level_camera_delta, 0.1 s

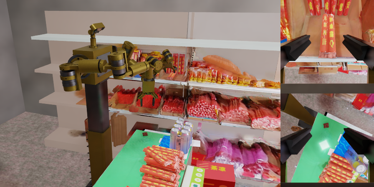R 52 708 1682, -2 96 26, 100 0 8, 76. L 300 648 2406, 21 66 72, 96 0 -28, 77. Camera 984, 0 34 94, 100 0 0

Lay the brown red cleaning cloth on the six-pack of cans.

R498503500500500501501 L492464462499501500501
